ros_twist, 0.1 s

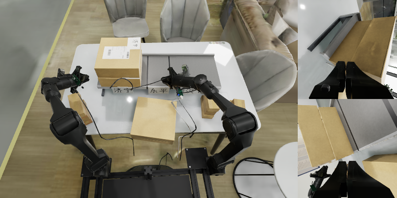R 401 -39 225, 47 72 -51, -35 -38 -86, 0. L 420 389 231, 67 -44 -60, 44 -42 80, 0. Camera -136 49 954, 50 0 -87, -1 -100 -1

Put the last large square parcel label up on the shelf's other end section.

right_twist: {linear: {x: -0.104, y: -0.080, z: -0.056}, angular: {x: -0.38, y: -0.36, z: 0.25}}
right_gripper: {position: 0.000}
left_twist: {linear: {x: -0.051, y: -0.082, z: -0.026}, angular: {x: 0.28, y: -0.15, z: -0.42}}
left_gripper: {position: 0.000}
